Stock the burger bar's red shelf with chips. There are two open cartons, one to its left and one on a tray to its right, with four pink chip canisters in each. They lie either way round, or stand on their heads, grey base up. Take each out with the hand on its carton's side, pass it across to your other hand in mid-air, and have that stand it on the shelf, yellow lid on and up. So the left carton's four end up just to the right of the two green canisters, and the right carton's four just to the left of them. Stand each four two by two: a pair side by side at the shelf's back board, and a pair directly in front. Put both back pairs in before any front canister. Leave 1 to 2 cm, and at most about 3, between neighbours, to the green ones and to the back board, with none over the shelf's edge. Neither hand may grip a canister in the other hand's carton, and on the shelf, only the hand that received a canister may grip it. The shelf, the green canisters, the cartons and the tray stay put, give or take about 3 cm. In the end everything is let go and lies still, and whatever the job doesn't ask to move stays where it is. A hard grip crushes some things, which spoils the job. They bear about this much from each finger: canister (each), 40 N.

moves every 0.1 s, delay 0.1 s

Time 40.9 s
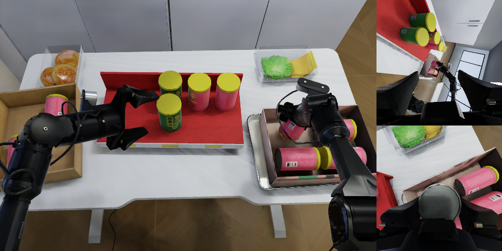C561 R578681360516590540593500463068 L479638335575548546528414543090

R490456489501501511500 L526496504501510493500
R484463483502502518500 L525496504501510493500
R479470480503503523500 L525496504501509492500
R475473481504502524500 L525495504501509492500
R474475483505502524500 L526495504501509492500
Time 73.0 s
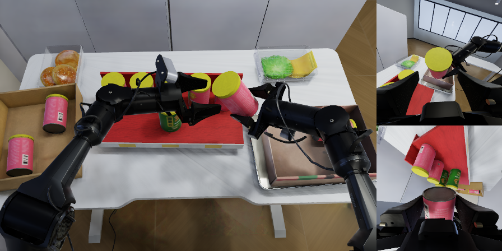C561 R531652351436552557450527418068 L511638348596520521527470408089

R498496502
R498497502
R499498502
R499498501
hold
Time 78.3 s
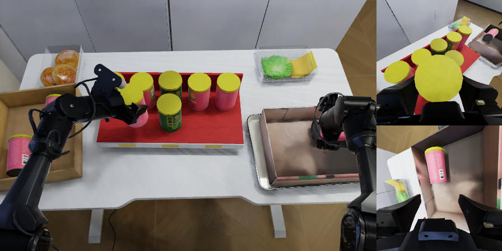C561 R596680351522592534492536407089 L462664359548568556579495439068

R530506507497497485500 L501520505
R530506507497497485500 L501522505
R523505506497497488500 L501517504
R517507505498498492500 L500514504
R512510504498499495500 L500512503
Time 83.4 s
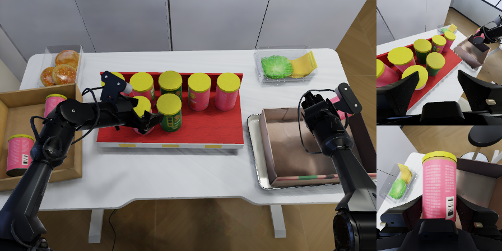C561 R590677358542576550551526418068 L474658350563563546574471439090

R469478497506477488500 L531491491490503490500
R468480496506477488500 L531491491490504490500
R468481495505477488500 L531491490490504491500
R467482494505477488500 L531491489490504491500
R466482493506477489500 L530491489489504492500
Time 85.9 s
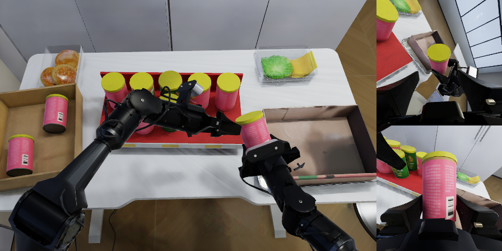C561 R541668331483547587592475531068 L521654334587549503545421458090

R490497491502494500500 L507499501
R491497492502495500500 L506498501
R494496495502497501500 L504497501
R497495497 L502496501
R498495498 L501495501
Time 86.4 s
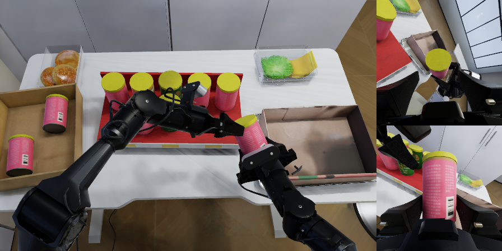C561 R538669329480546586589472536068 L523654334587549503545422458090

R498495498 L501495500
R498495498 L501496500
R498496499 L501498500
R499498499
hold
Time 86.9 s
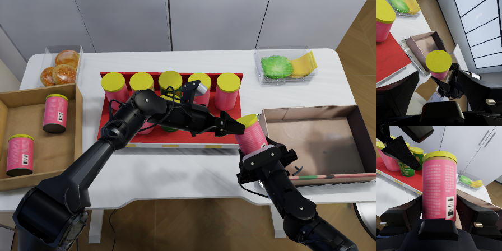C561 R538668329479545587590473536068 L523653334588548503545422457090

hold
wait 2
L507504500
L515507500500501500500
L524511500
L530514501499501500500
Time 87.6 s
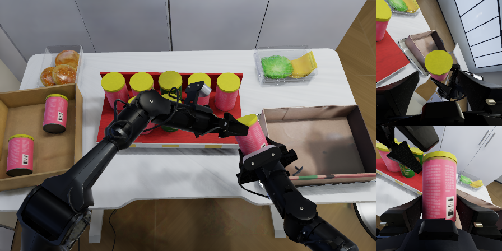C561 R538668329478545587590474536068 L529656334588548501544421457090

L528513501
L524512501
L517508502500499500495
L512505502501499500495
L506503502501499500490
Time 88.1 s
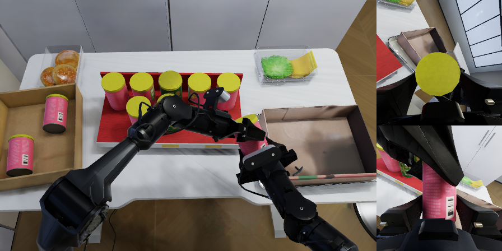C561 R538668329478545587590474536068 L537660334588548500544421458085

L502501502501499500490
L500500502501499500490
L500500502501500500490
L500500501501500500490
L500499501501500500490
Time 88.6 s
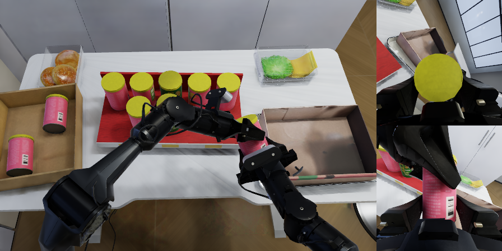C561 R538668329478545587590474536068 L538661334587548501544421458068

L499499500501500500490
L500499500501500500495
R499500500500499500532 L500499501501500500495
R499500500500499500532 L500499500501500500495
R501495494500500500519 L500499500501500500505
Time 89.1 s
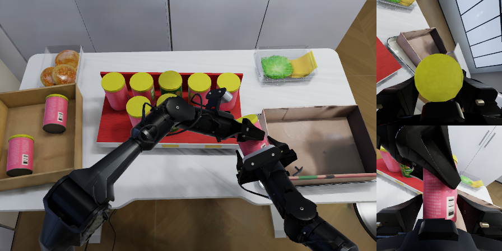C561 R537668329477545587589474537097 L538661334588548501544421458068

R504490487501501500500
R507487477 L490495502
R511486471 L482492504501499500500
R514488468498502498500 L471488506503499501500
R516489467497502498500 L462485510504498501500
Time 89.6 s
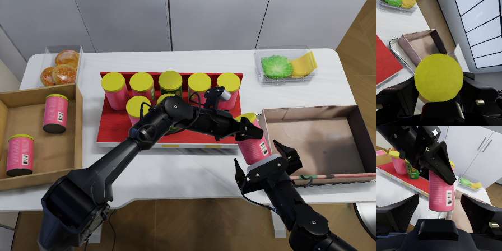C561 R538661319475542587589474538099 L534659336588548504545422456068

R520490469496502498500 L457486511505498502500
R522489471497503499500 L456488511506498502500
R517494482497503499500 L456490510506498503500
R512498492498503499500 L457491509506497503500
R505500498 L456492508506497503500
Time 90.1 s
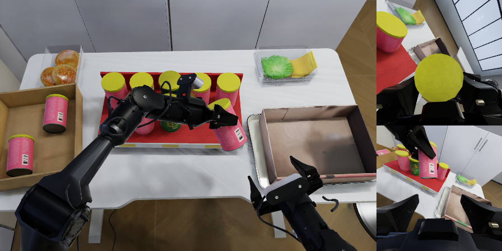C561 R545657309477544587589474537099 L517653342586549513549427452068

R502500499 L456492508507497503500
R502500500 L456492507507497504500
R502500500 L456493505507497504500
L455494504507497504500
L455495503507496504500
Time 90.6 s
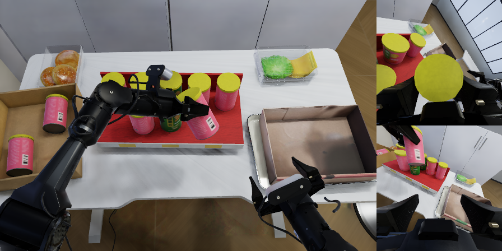C561 R545657309477545587589475537099 L500649347583551524555436447068

L455496501507496505500
L455496500507496506500
L455496499507496506500
L455497498507496506500
L455499496507496507500
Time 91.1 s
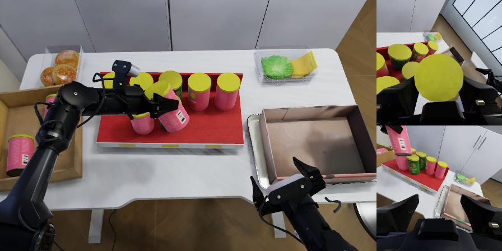C561 R545657309478545587590475536099 L481646350577553537564447444068

L455500495507496508500
L455502494507496509500
L455503494507497509500
L455505494507497510500
L455506494507497511500
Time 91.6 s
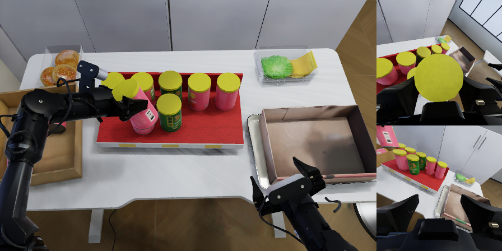C561 R545657309478545587590475536099 L462646349567556549573462443068

L456509495507498512500
L457512497506498514500
L459516501506500515500
L460519505505501516500
L464525509505501515500
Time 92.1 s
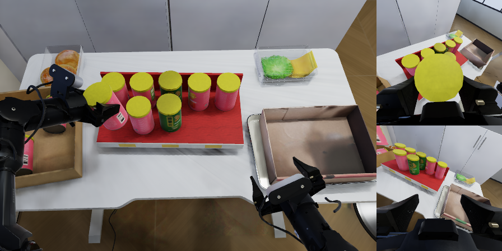C561 R545657309478545587590475536099 L445649350554562557579485441068

L468532514503501514500
L479539517502500510500
L489542517500500507500
L496531511499500503500
L502528509
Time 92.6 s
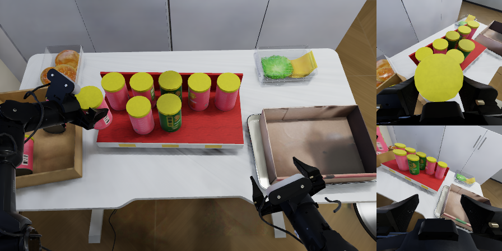C561 R545657309478545587590475536099 L437662356545567559579500439068

L506526507
L507527507
L505521505
L504518504
L503517503
